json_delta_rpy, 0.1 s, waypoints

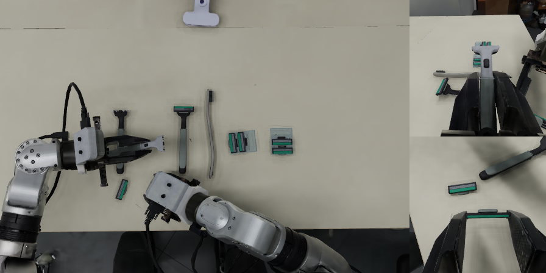R 221 64 43, 36 72 -59, 89 -46 -2, 38. L 284 73 112, 10 -98 -16, -99 -10 -1, 12. Camera 159 -31 852, 19 0 -98, -2 -100 0

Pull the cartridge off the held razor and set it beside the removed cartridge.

{"right": {"position": {"x": -5.9, "y": 4.1, "z": -34.0}, "rotation": {"roll": -1.2, "pitch": -0.3, "yaw": -1.7}, "grip": 0.00}, "left": {"position": {"x": 0.3, "y": 0.0, "z": -0.6}, "rotation": {"roll": 0.5, "pitch": 0.0, "yaw": -0.2}, "grip": 0.00}}
